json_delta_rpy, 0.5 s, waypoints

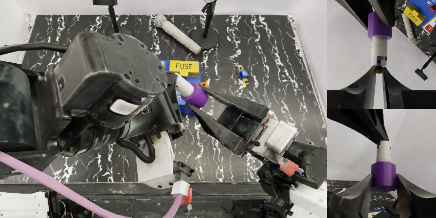R 184 -64 358, 30 77 57, 74 -56 37, 36. L 189 -7 409, 46 -59 -67, -9 71 -69, 9. Camera -2 1 717, 42 0 -91, 0 -100 0

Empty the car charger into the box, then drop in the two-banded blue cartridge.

{"right": {"position": {"x": 1.6, "y": 1.2, "z": -3.0}, "rotation": {"roll": -0.4, "pitch": 0.6, "yaw": 0.2}, "grip": 0.00}, "left": {"position": {"x": -4.8, "y": 18.0, "z": 16.6}, "rotation": {"roll": -4.2, "pitch": 9.1, "yaw": 9.0}, "grip": 0.64}}
